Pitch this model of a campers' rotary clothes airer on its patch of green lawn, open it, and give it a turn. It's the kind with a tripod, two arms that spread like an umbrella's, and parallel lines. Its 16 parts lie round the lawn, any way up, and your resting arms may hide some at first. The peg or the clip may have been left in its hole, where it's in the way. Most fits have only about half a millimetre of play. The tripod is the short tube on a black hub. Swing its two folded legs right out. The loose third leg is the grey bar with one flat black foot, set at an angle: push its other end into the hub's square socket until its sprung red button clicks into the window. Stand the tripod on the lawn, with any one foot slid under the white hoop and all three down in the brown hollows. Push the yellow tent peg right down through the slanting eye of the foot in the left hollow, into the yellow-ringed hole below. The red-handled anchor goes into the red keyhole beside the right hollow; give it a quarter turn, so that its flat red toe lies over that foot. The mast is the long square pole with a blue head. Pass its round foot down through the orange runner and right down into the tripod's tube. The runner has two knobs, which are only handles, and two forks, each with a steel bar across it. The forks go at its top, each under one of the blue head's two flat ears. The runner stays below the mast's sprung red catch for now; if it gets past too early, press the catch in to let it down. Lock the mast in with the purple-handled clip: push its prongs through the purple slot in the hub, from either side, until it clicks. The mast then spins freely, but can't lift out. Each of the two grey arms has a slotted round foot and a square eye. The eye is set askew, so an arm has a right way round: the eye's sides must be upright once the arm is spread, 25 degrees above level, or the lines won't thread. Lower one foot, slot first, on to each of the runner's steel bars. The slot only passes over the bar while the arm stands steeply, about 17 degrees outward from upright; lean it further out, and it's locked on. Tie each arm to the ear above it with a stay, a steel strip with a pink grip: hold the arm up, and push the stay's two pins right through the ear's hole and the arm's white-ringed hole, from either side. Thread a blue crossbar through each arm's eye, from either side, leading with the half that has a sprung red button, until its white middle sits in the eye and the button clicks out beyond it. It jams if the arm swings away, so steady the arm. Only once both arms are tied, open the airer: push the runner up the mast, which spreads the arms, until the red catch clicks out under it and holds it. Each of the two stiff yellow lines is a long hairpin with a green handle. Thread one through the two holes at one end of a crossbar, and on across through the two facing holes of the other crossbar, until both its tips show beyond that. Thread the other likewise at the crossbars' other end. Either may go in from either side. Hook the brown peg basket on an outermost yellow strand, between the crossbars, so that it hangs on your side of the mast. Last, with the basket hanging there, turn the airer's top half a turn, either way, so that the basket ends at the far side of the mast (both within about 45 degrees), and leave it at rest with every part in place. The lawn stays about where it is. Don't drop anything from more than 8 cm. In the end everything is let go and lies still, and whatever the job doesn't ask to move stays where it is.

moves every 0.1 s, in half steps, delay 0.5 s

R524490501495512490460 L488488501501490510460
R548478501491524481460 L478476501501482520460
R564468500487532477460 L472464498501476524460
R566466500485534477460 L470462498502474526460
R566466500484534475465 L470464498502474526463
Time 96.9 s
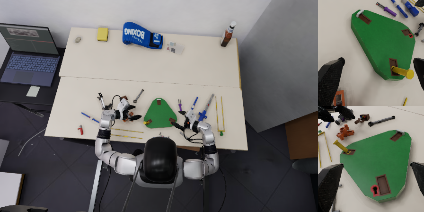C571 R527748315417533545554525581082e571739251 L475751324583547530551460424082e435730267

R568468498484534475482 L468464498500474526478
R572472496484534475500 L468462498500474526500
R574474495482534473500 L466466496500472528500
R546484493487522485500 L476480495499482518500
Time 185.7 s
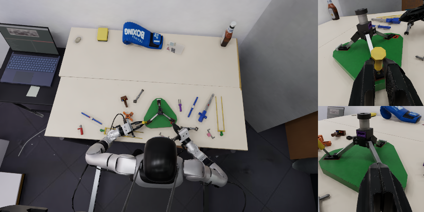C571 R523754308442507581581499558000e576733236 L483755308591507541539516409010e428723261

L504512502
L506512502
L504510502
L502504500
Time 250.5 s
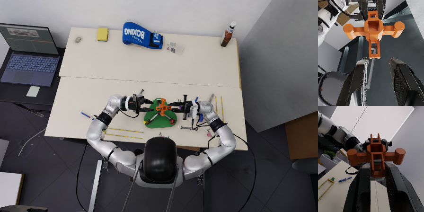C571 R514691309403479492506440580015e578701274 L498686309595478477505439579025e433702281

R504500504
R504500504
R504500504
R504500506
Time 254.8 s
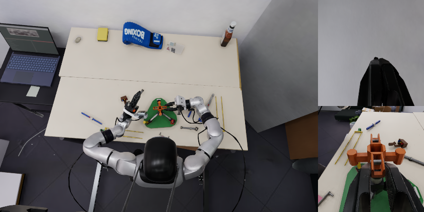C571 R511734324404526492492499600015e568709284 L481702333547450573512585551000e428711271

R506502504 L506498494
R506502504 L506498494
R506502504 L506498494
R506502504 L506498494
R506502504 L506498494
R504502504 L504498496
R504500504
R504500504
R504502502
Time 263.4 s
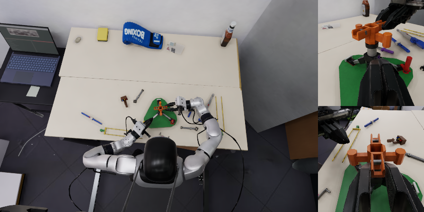C571 R511737324404526493493499600015e567711284 L496740311569509572572500431000e426720258

R496504496
R496504496
R496504496
R498504496
R500504496
R500504498
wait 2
R500504498
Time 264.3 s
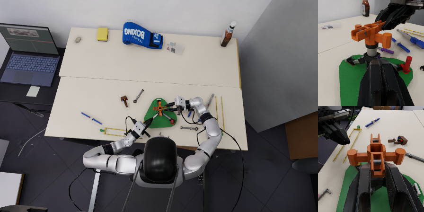C571 R511737324404526492492500600016e567711285 L496740311569509572572500431000e426720258

R500502498
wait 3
R502504498
R504504498
R504504498
R502504498
R502504498
R502504498
R504504498
R504504498
R502504498
R502504498
R504504500
R504504500
R502504498
R502504498
R502504500
R502502500498500498514
R500500500498500498513
R508496500500500498510
R516488505
R520486505
R518484507
R519482509504502504500
R517482511504502504500
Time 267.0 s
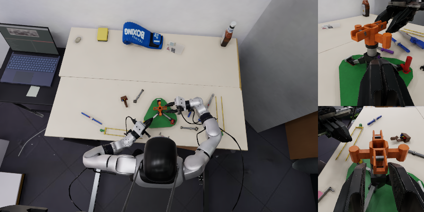C571 R511738323404528491491503600027e567711285 L496740311569509572572500431000e426720258

R517480511504504506500
R515482509506504504500
R508484507506502504500
R504488508504502504500
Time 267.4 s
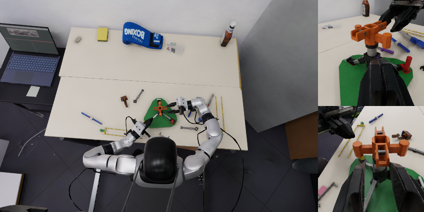C571 R514738323405529489490503599027e568710284 L496740311569509572572500431000e426720258

R502488508504502504500
R500486508504502504500
R498488506504502504500
R498488508504502504500
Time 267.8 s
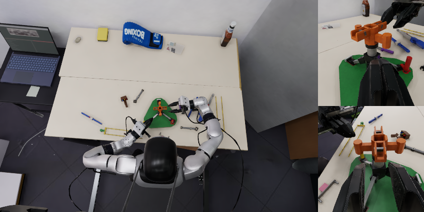C571 R517737323405529490490503599027e568710284 L496740311569509572572500431000e426720258

R498488508504502504500
R500488508504504504500
R500486506504502504500
R498486506504502504500
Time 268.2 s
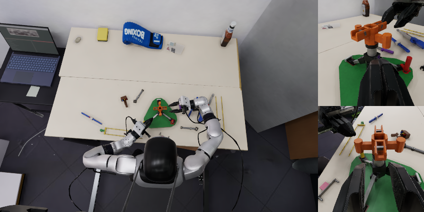C571 R517737323405529490490503599027e568710284 L496740311569509572572500431000e426720258

R498488506504502504500
R498488508504502504500
R498486506504502506500
R511476521503514510500
R526464534501528514500
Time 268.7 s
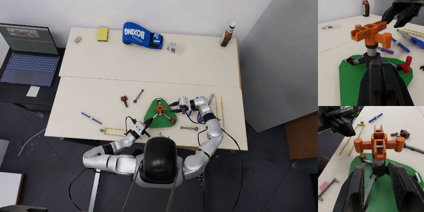C571 R517737323405529490490503599027e568710284 L496740311569509572572500431000e426720258

R521462545499538516500
R507464548497542518500
R495468544495542520500
R497470544495544518500
R502476540495544516500
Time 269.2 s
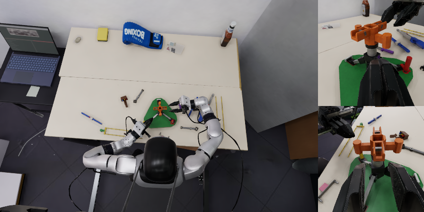C571 R519736326404526496497504600027e569710283 L496740311569509572572500431000e426720258

R508480538495544516500
R516486535495544514500
R520488533495544512500
R526494528493544510500
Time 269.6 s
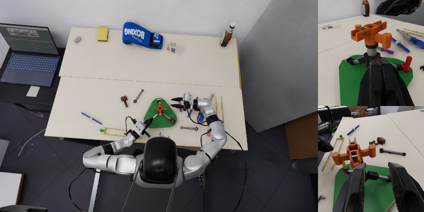C571 R520732333404519520522508597027e572709280 L496740311569509572572500431000e426720258

R530496526493544510500
R534500524493544510500
R536500524493544508500
R540500524493544508500
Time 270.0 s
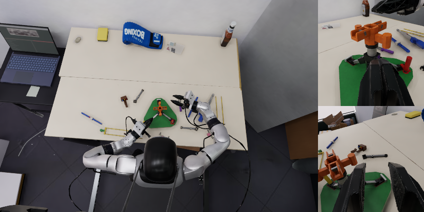C571 R523733339412516544546515587027e576709277 L496740311569509572572500431000e426720258

R543502521492544506500e511516477
R545506519492546506500e511518477
R547504517492544504500
R547496515496544502500
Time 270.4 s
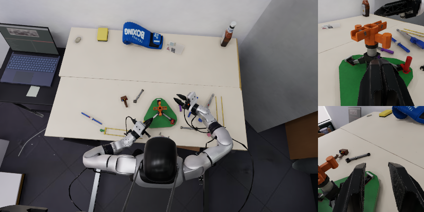C571 R529736342425518564567523571027e578709273 L496740311569509572572500431000e426720258

R551504511494546504500
R552508503492544504500
R556510501492544502500
R560512492490544501500e509514477
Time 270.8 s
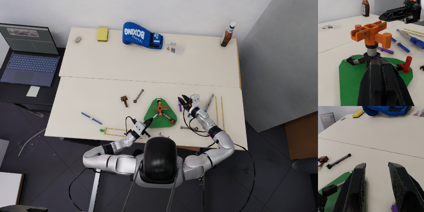C571 R536741345444523580582530549027e580711269 L496740311569509572572500431000e426720258

R559512486490544501500e509516475
R559508478492544498500
R559504476494542496500
R562510466492542497500
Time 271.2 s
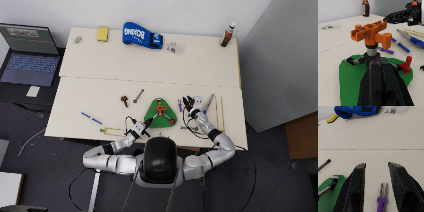C571 R545745345467530590592533523027e581712267 L496740311569509572572500431000e426720258

R564514458492540495500
R544506469496528496500
R542508471496526496500
R544512471494526496500
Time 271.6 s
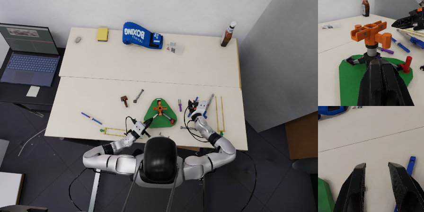C571 R555751340491540591594533495027e583714263 L496740311569509572572500431000e426720258

R546516469494528496500e503512478
R541514481496522496500e501516484
R534506496500516496500
R530498506502512494500
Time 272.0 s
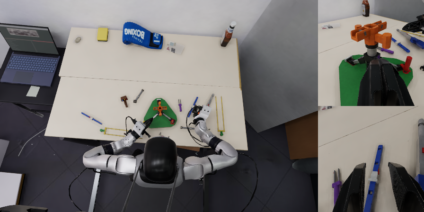C571 R564755334510545588592529475027e584714259 L496740311569509572572500431000e426720258

R528504502500512496500
R524504501500510496500
R522504501500508498500
R520504501500508498500
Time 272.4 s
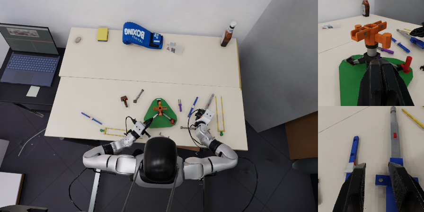C571 R570760329522551583588526461027e584716257 L496740311569509572572500431000e426720258

R520506499500508498500e498516492
R518506499500508498500e497518490
R516494503504506498500
R511482509506504496500
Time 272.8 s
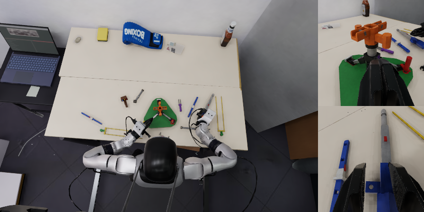C571 R574762329527552581587523456027e583717257 L496740311569509572572500431000e426720258

R508488505506502498500
R506490504
R506488504
R506488504
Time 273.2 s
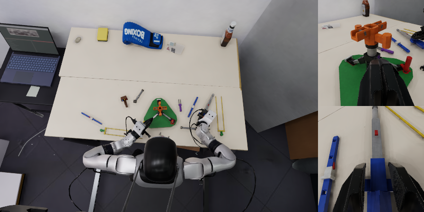C571 R576764329530554579585523452027e583719257 L496740311569509572572500431000e426720258

R506488504
R506488504
R506488504
R506488504
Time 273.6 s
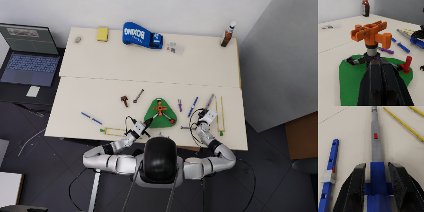C571 R576764329530554579585523452027e583720257 L496740311569509572572500431000e426720258

R506488504
R506488504
R504490504
R504494502
R502496500
hold
R511512523
R519524541500500498500
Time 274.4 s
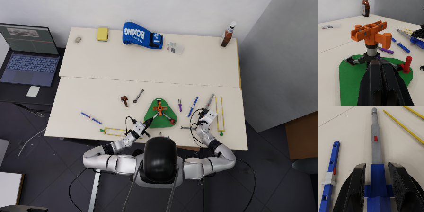C571 R576763329531552580585523452027e583720257 L496740311569509572572500431000e426720258

R520526539
R520524525
R515522521
R509514515498500500472e488518507
R506508506498500500472e494514500
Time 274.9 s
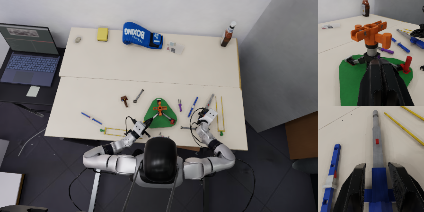C571 R577764333530550581585524453027e582721258 L496740311569509572572500431000e426720258

R502506500498500498483
R500508498496500498483
R500506498496500500483
R498492496
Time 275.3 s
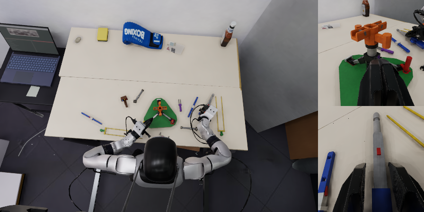C571 R580767338531550581585524452018e580724261 L496740311569509572572500431000e426720258

R498476496
R496460498
R496452502
R494464504
